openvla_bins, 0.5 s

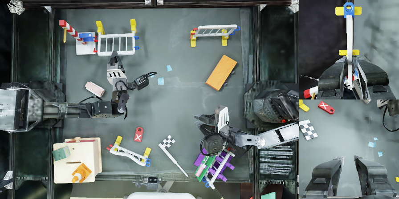R 171 75 715, -68 -20 70, -13 -91 -38, 19. L -127 -168 746, -4 -94 35, 4 35 94, 8. Camera 853, -3 -2 -100

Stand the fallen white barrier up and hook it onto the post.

128 128 128 128 128 128 80 120 130 130 132 131 126 0
